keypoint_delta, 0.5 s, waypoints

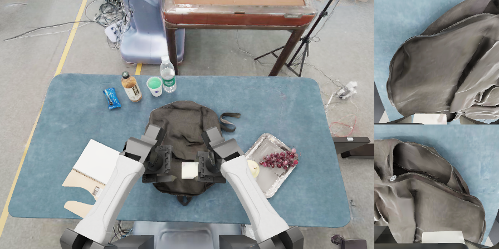R 24 759 139, -18 98 -4, -2 -5 -100, 55. L -53 743 147, 20 98 -1, -3 2 100, 74. Camera 885, -1 92 39, 100 1 0

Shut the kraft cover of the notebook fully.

R622491459508497499484501531 L429494514514498498466507503
